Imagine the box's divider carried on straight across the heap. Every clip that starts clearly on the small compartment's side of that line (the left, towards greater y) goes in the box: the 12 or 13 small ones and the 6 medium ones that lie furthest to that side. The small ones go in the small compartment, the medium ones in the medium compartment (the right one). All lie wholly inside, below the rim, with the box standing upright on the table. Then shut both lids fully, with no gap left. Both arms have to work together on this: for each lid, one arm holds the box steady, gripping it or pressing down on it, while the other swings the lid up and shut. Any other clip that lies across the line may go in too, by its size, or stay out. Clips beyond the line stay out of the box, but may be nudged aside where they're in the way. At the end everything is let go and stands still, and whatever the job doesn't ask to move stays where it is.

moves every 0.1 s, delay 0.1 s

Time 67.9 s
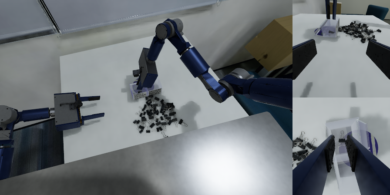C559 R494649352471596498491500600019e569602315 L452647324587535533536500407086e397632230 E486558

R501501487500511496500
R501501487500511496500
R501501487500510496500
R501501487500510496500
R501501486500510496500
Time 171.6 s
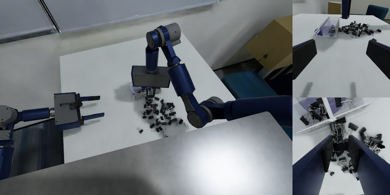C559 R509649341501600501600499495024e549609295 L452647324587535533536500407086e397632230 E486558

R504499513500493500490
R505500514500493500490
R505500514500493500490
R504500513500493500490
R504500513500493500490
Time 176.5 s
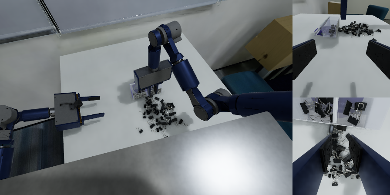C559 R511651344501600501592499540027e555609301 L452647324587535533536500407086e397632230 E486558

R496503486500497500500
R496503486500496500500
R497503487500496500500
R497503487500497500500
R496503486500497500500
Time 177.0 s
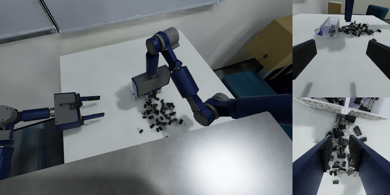C559 R509653337501600501589499546027e555612297 L452647324587535533536500407086e397632230 E486558

R496503486500497500500
R497503488500497500500
R497503488500497500500
R496503487500497500500
R496503486500497500500
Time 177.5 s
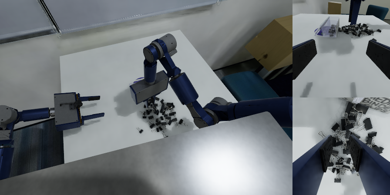C559 R507654330501600501586499551027e555614294 L452647324587535533536500407086e397632230 E486558

R496504486500497500500
R496504487500497500500
R496503487500497500500
R497503487500497500500
R497503487500497500500
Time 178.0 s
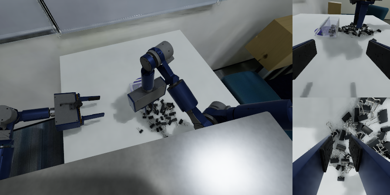C559 R505656323501600501583499556027e555616290 L452647324587535533536500407086e397632230 E486558

R497503487500497500500
R496503487499497500500
R496503487499497500500
R496503487500497500500
R496504486500497500500
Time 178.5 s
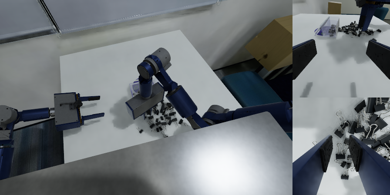C559 R503658316501600500580499560027e555618287 L452647324587535533536500407086e397632230 E486558

R496504486500497500500
R497503487500497500500
R497502488500497500500
R497502489
R497503490500498500500
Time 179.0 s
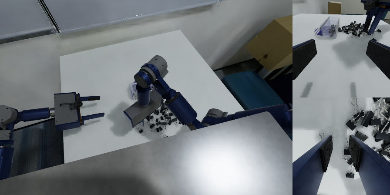C559 R501660309501600500576499565027e555620283 L452647324587535533536500407086e397632230 E486558

R497503491
R498502492500498500500
R498501492
R498501493500498500500
R498502494
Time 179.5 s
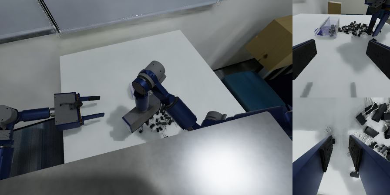C559 R500661304501600500574499567027e555620281 L452647324587535533536500407086e397632230 E486558

R499501495500499500500
R499501495
R498501496500499500500
R499501496
R499501496500498500500
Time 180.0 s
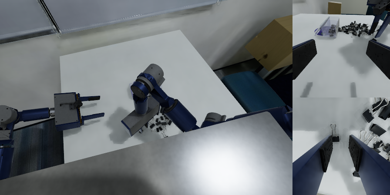C559 R499662302501600500573499569027e555621280 L452647324587535533536500407086e397632230 E486558

R499501496
R499501496
R499500496
R498500496500499500500
R498501496
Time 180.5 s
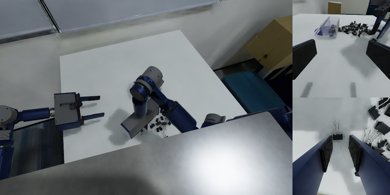C559 R499662300501600500571499570027e555621279 L452647324587535533536500407086e397632230 E486558

R499501496500499500500
R499501496
R499501497
hold
hold
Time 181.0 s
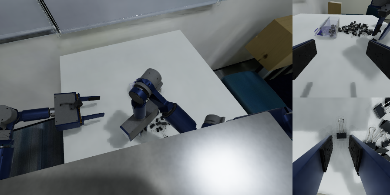C559 R498663298501600500571499571027e555621278 L452647324587535533536500407086e397632230 E486558

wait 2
R499500501
R499501502
R498502503
R498502503
R498502503
R498502503
R499503503
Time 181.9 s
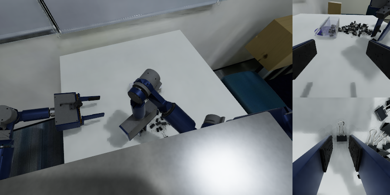C559 R497664299501600500571499570027e555621278 L452647324587535533536500407086e397632230 E486558

R499502502
R499502500
R500504500
R500505500
R500503500
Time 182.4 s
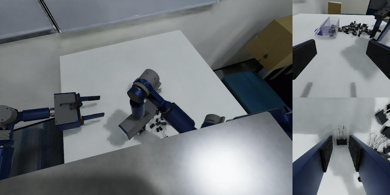C559 R496665300500600500571500570027e555621278 L452647324587535533536500407086e397632230 E486558

R500503500
R500503500
R500504500
R500503501
hold
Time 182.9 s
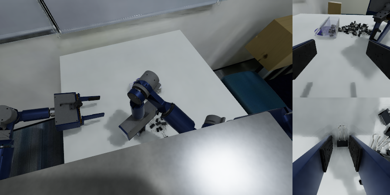C559 R496667300500600500571500570027e555622278 L452647324587535533536500407086e397632230 E486558

hold
hold
hold
R500500500500499500482
R500500500500499500482
R500500500500500500492
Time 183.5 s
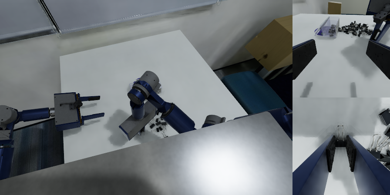C559 R496667300500600500571500571017e555622278 L452647324587535533536500407086e397632230 E486558

R500500500500500500492
R500500500500500500492
R500493500
R500486501
R499477509
R499470517
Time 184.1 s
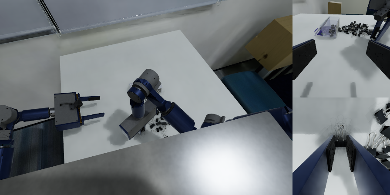C559 R497664301501600500571499571017e554620279 L452647324587535533536500407086e397632230 E486558

R498466523
R497465526
R498480515
R499494504
hold
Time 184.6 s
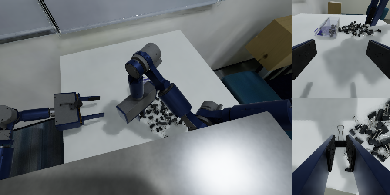C559 R496650311500600501571499570017e549613288 L452647324587535533536500407086e397632230 E486558

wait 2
R499500506501502501490
R499500512501504501490
R499500514501505501490
R499499514501505501490
R499499514502505501490
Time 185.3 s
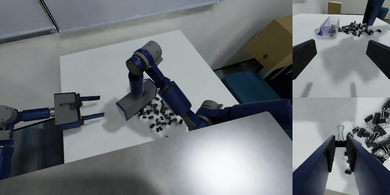C559 R495650314499600502574500567017e549613288 L452647324587535533536500407086e397632230 E486558

R498500513502504501490
R498500514501504501490
R499500514501505501490
R499499514501505501490
R499499514501505501490
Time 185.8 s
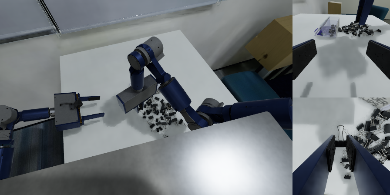C559 R495649321497600504579500561017e548611290 L452647324587535533536500407086e397632230 E486558

R498500515502505501490
R498500514502505501490
R499500513501505501490
R499500514501505501490
R499499514501505501490
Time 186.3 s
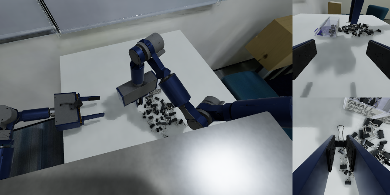C559 R494650329496600507585500553017e548610292 L452647324587535533536500407086e397632230 E486558

R499499514502505501490
R499500515502505501490
R499500514501504500490
R499499513501504500490
R498499514502505501490
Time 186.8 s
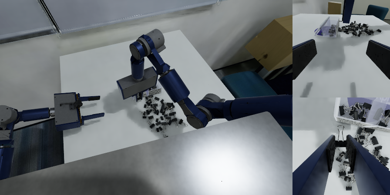C559 R494650336496599510589499546017e547608294 L452647324587535533536500407086e397632230 E486558

R498500514502505501490
R499500514501505501490
R499499514501505501490
R499499513501504500490
R499499513502504500490
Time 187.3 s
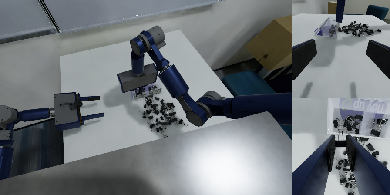C559 R493650344495599513593499537017e547606296 L452647324587535533536500407086e397632230 E486558

R498499514502505501490
R498500515502505501490
R498500514501505500490
R499502512501504500490
R499504511501504501490
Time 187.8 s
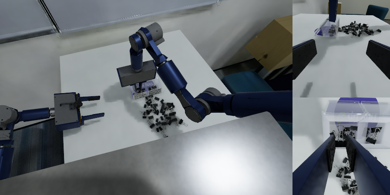C559 R492650351496599516596499529017e546604298 L452647324587535533536500407086e397632230 E486558

R499508506
R500512502
R500514501
R500514500
R500508500
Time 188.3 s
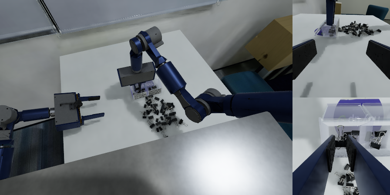C559 R492655353495598517596500527017e546604298 L452647324587535533536500407086e397632230 E486558

R500505500
R500505500
R500506500
R500506500
R501503500501500500514
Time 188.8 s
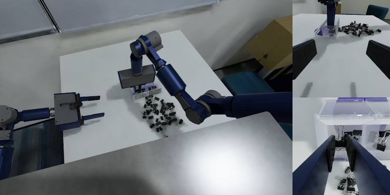C559 R492658353495598517596500527017e546605297 L452647324587535533536500407086e397632230 E486558

R501501500501500500507
hold
hold
hold
hold
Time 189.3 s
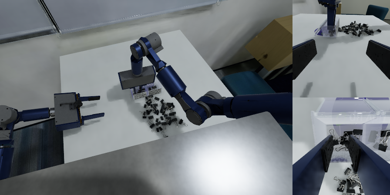C559 R492659353495598517596500527025e547606297 L452647324587535533536500407086e397632230 E486558

hold
R500490500
R500480500
R499476501
R499477500
R499486500
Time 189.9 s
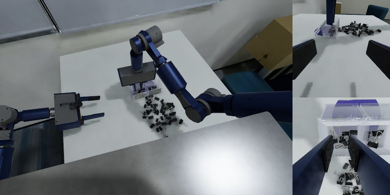C559 R492652353496598518597499526025e546604298 L452647324587535533536500407086e397632230 E486558

R499496500
hold
hold
hold
R502500494499497499510
R504500489498494499510
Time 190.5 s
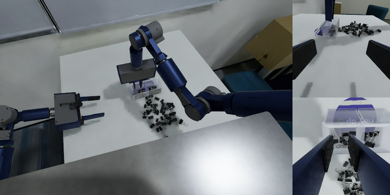C559 R492649353496598518596499527028e546603299 L452647324587535533536500407086e397632230 E486558

R505501487499494500500
R506502487499494500500
R506502487498494499500
R505501488499494499500
R505501487499494500500
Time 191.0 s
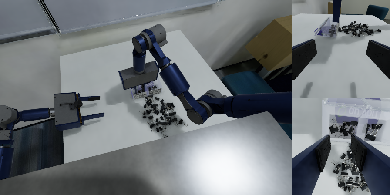C559 R495650347495599515593499537034e548606297 L452647324587535533536500407086e397632230 E486558

R505502487499494500500
R505502487499494499500
R505502487499494499500
R505502487498494500500
R506503487498494499500
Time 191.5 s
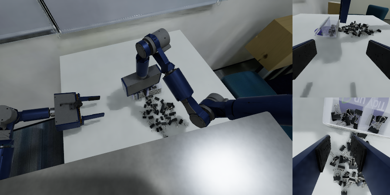C559 R497650340494599512588499548034e551610295 L452647324587535533536500407086e397632230 E486558

R506504488499494499500
R505504488499494499500
R505504488499494499500
R505504487499493500500
R505505487499493500500
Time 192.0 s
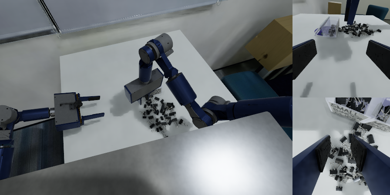C559 R500652333494599509582499558034e554613294 L452647324587535533536500407086e397632230 E486558

R506505487499494499500
R506504487499494499500
R505504488499494499500
R505504488499494499500
R505504488499494499500
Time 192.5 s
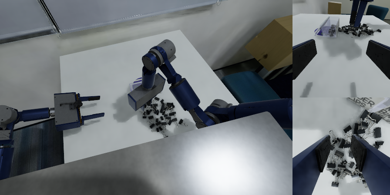C559 R502654327495600507575499567034e557617292 L452647324587535533536500407086e397632230 E486558

R505504488499494499500
R505504487499494499500
R505505487499493499500
R505504488499494499500
R505504488499494499500
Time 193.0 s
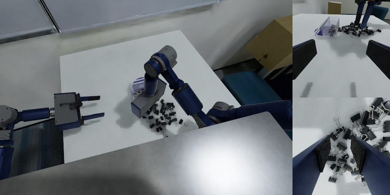C559 R505657320496600504566499575034e560619290 L452647324587535533536500407086e397632230 E486558

R505504489499494499500
R505504489499495499500
R504503490500495499500
R504503491500495499500
R503503492499496499500
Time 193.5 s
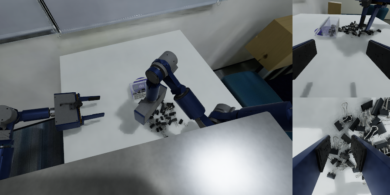C559 R507659314497600503558499581034e563621289 L452647324587535533536500407086e397632230 E486558

R503502493499497499500
R503502494500497499500
R502502495500497500500
R502502495
R502501495499498500500
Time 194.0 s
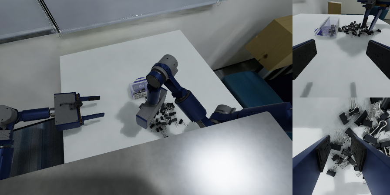C559 R508660311498600502554499584034e564622288 L452647324587535533536500407086e397632230 E486558

R502501495499497499500
R502501496
R502501496500498500500
R502502496
R501502496500498499500
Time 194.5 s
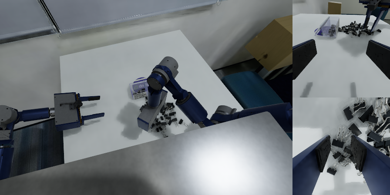C559 R509660309499600501551499586034e565622287 L452647324587535533536500407086e397632230 E486558

R501501497
R502501497500498500500
R502501496500497500500
R502501496
R501501496499498500500
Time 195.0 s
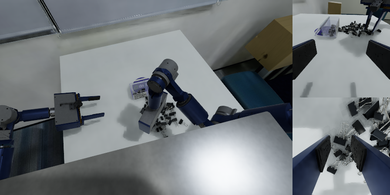C559 R510661307500600501547499588034e566623287 L452647324587535533536500407086e397632230 E486558

R501501497
R501501498
hold
hold
hold
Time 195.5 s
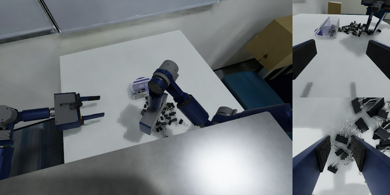C559 R511661306500600501546500589034e568624286 L452647324587535533536500407086e397632230 E486558

hold
R499500501504500506500
R498500502507500513500
R498502502507500515500
R499502502507500515500
R499502502507500514500
R499504502507500513500
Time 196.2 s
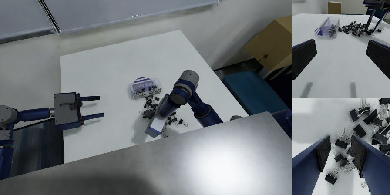C559 R509662307476596513545499589034e580630280 L452647324587535533536500407086e397632230 E486558

R500503501504500508500
R502503500
R500503500
R500504500
R500503500
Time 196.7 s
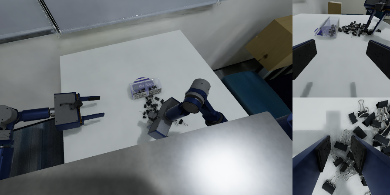C559 R509663307467593517546500589034e589632275 L452647324587535533536500407086e397632230 E486558

R500503500
R500504500
R500505500
R500503500
hold
